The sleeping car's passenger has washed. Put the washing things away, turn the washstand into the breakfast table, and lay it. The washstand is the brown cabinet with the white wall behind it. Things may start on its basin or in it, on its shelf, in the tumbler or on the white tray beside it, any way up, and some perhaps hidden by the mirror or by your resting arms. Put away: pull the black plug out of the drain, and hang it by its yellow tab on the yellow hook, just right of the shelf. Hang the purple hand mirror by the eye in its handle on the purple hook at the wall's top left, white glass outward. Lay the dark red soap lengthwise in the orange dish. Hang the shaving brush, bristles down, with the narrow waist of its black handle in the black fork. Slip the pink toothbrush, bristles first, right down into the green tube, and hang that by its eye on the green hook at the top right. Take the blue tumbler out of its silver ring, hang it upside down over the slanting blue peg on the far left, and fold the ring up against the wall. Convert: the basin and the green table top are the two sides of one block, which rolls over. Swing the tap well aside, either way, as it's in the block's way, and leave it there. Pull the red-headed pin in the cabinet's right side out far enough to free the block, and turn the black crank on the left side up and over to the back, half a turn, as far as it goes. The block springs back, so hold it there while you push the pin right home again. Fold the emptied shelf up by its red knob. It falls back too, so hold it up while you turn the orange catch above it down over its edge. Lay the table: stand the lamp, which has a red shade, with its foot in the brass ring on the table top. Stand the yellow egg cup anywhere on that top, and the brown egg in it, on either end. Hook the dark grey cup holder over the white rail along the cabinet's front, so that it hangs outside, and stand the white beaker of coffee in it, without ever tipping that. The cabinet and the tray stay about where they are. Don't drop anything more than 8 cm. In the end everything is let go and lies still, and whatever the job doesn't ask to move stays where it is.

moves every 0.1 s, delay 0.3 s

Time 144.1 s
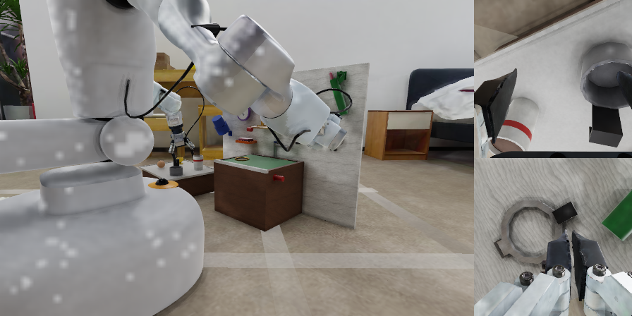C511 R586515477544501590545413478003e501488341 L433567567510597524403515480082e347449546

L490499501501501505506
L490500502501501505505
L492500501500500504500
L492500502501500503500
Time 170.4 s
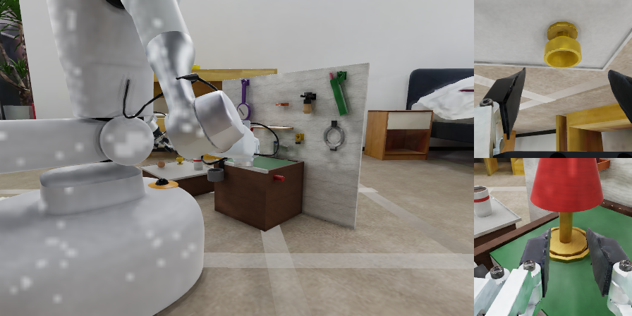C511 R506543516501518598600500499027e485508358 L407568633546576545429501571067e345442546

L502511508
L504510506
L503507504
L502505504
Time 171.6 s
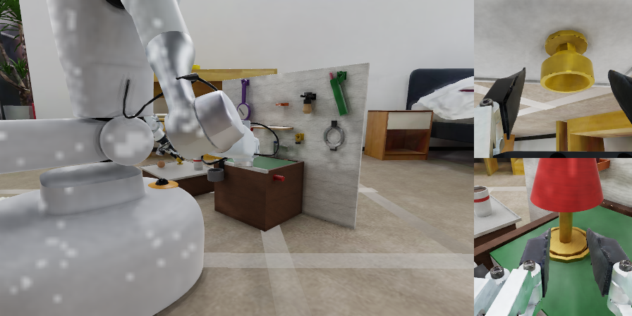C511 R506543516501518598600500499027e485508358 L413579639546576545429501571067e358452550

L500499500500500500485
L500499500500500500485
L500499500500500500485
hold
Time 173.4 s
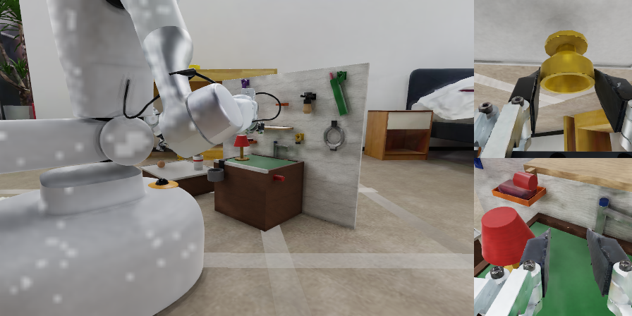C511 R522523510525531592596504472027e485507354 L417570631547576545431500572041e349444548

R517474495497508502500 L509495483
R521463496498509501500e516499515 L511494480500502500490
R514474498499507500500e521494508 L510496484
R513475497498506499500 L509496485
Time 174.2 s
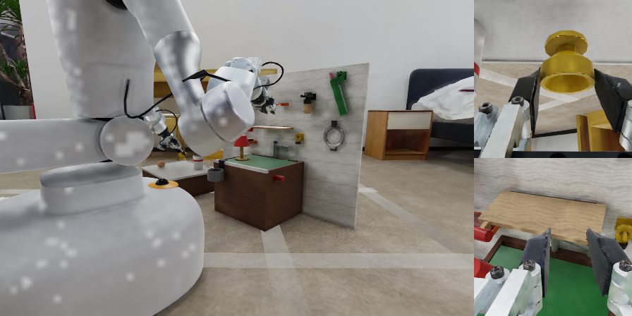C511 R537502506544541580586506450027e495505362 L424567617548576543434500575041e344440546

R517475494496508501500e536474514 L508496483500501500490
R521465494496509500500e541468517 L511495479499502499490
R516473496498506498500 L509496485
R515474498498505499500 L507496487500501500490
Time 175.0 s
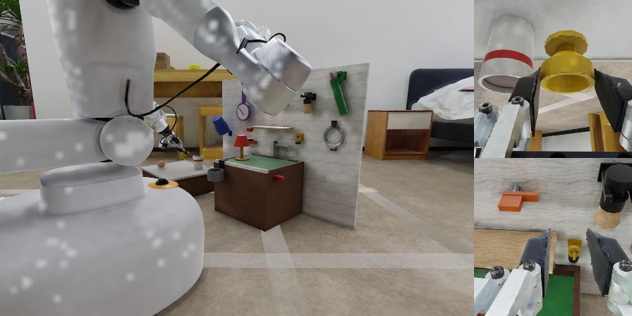C511 R549484501557549566575502433027e519488372 L429564606550576541437500577041e341438544

R501498502e510482495 L514492474500502500490
Re513477491 L518491467499503499490
R503500499 L519490466499504499490
R502500499 L516491468
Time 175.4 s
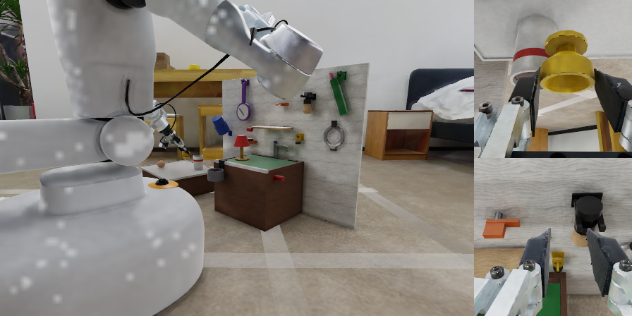C511 R553476500561551560570501428027e526481377 L433562599551576541438499579041e339437543

Re509482493 L517491467500503499490
Re512475491 L518491466500504499490
R503500498 L516491467
L516491466499503500490
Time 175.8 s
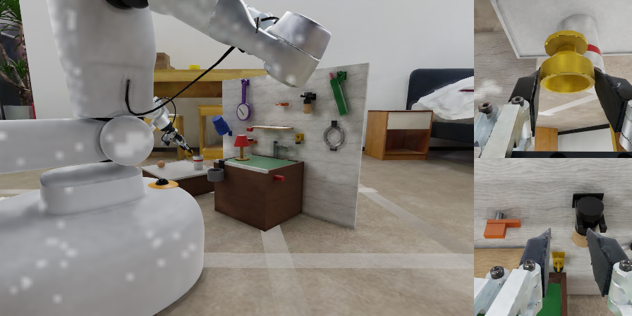C511 R553476500561551560570501428027e529476375 L439558586552576538441500581041e338436542

Re509476492 L517491465499503500490
Re511471491 L518491467500503499490
R503498498 L519491465500504499490
L517492465499503499490
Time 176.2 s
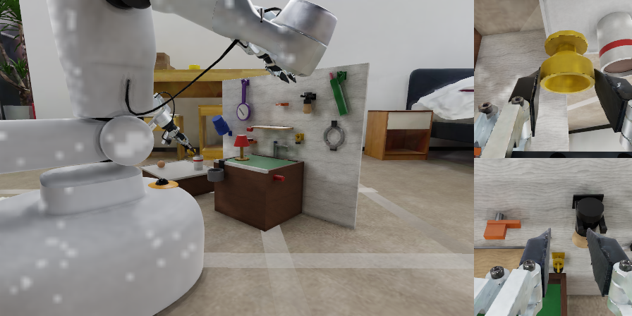C511 R553477501561551560570501428027e531470374 L445554572554576537444499583041e338436542

Re507479494 L516493464499503500490e503509501
Re508475494 L516493465499503500490e504510502
R502499499 L518490466499503499490
L518491466500503499490
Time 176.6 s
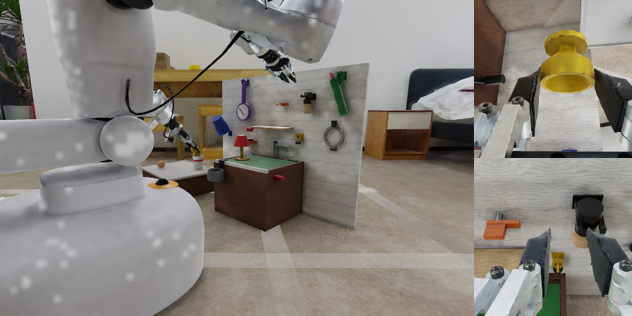C511 R553477501561551560570501428027e533465373 L452551559555576535447499585041e340438543

L517493465499504500490
Re505482496 L519494466499504500490
Re505481495 L520493469499503500490
R502499498 L523493469499503499490
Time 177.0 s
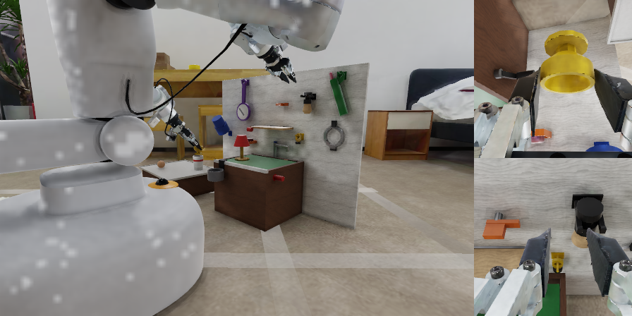C511 R554476500562551560570500428027e535460372 L458548547557576533451499587041e344442545

L524493470500503499490
L525494471500504499490
L526495472499504500490e522523505
Re503487497 L527496475499503500490e524524504
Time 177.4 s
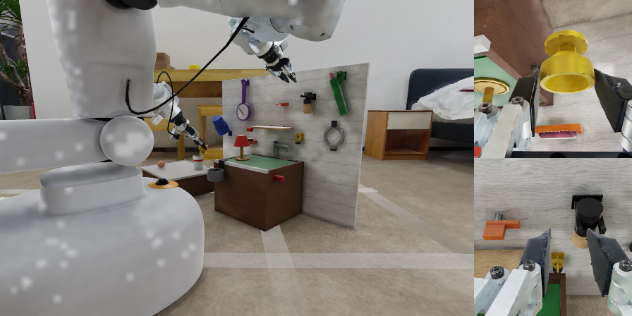C511 R554476500562551560570500428027e536457371 L465546537558576531454499589041e350447548

Re503486497 L529496475499503499490
L529498478499503500490
L530499481500503500490
L532498484500503499490
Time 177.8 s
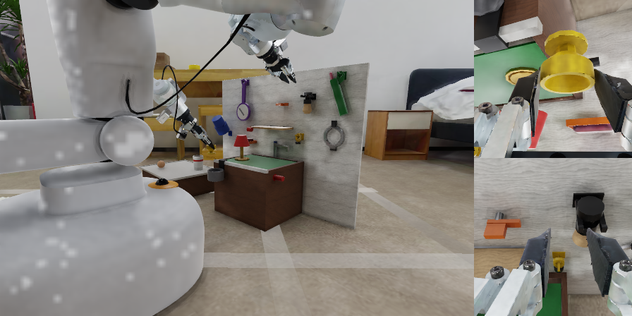C511 R554476500562551560570500428027e536455371 L477543525559576527459500591041e362456550

L532500484500503500490
L532500486500503500490
Re502490498 L533500485e529519496
Re502490498 L532500487500502500490e529519494
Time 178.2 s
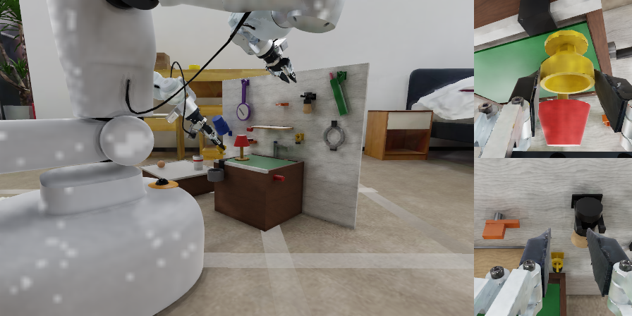C511 R554476500562551560570500428027e537453370 L489543517560576524463500593041e375463551

L532501484499503500490
L532502486500503500490
L533501486500503500490
L532501486
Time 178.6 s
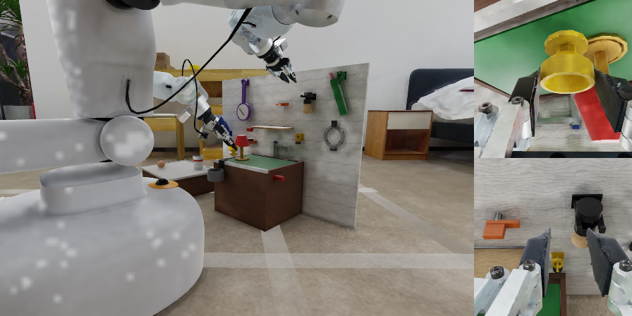C511 R554476500562551560570500428027e537451370 L501543512561576522467500594041e386469550

L532500487500502500490
L520500492
L517500494500501500490
Re501493499 L519501491499502500490
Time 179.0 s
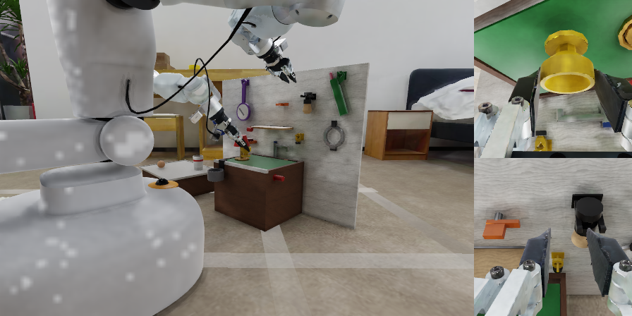C511 R554476500562551560570500428027e537451370 L515543504562576519471500596041e399473548

Re501492499 L521500490e516508492
L512501497e509507494
L509502496
L509502496500501501490
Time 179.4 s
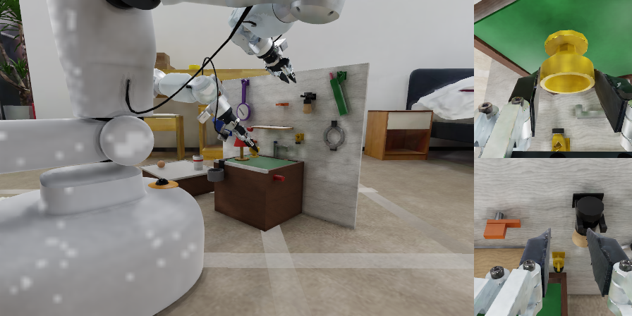C511 R554476500562551560570500428027e537450370 L521543502563576517473501596041e406474546

L510501494
L509500497
L508500496
L507500497
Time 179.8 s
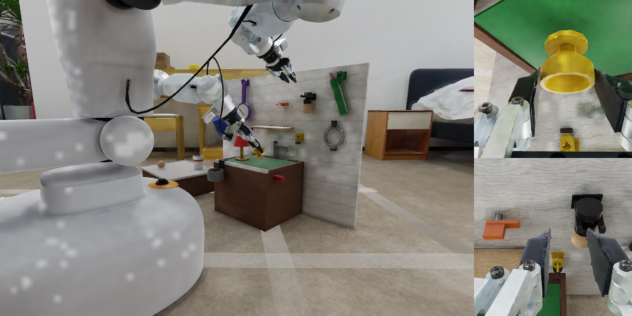C511 R554476500562551560570500428027e537449370 L525543500563576516474500597041e409476544

L508500497500501500490
Re501493499 L507501498
Re501493499 L505501499
L502501499
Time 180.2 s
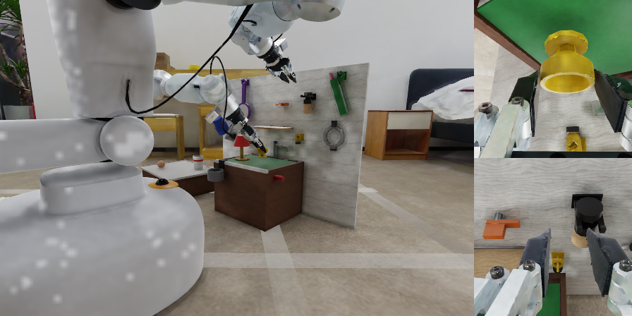C511 R554476500562551560570500428027e538449370 L528543498563576516475500597041e412476543

hold
hold
L500503499
L500506499
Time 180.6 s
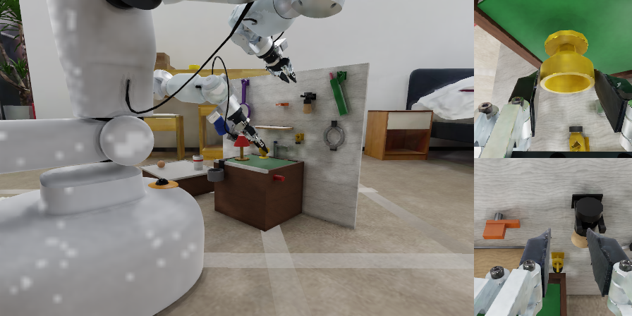C511 R554476500562551560570500428027e538447370 L529543498563576516475500597041e414476543

L499509499
L498508498
L499507498
L500508499
L499510499
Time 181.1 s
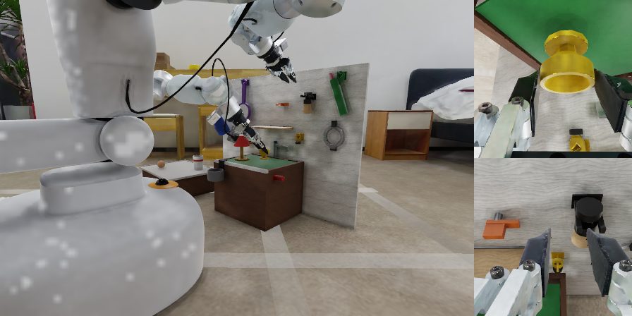C511 R554476500562551560570500428027e538447370 L529544498563576516475500597041e413477542

L499508499
L499508499
L500508499
L499510499
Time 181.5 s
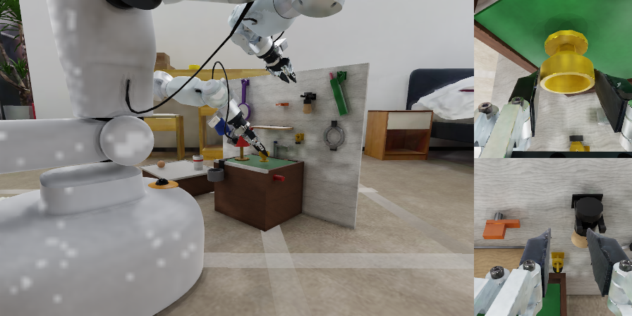C511 R554476500562551560570500428027e538447370 L529547498563576516475500597041e413477542

L499508498
L499505499
L499502499
hold
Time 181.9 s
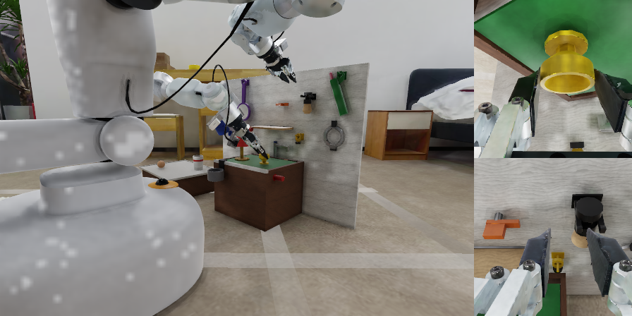C511 R554476500562551560570500428027e538447370 L529549498563576516475500597041e413478542

L500502499
L500502499
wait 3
R493507511 L500500499500500500514
R486514521 L500500500500500500514
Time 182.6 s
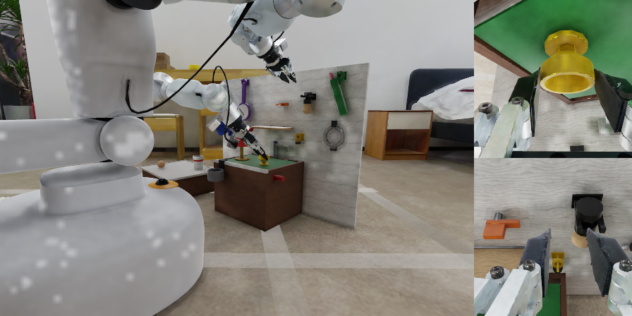C511 R554476500562551560570500428027e538447371 L529550498563576516475500597041e413478541

R480519527500499500508 L490488498500500500512
R480519527500499500508 L481477496
R486514518499499500506 L486479494
R487513518499499500507 L487477496497500497500
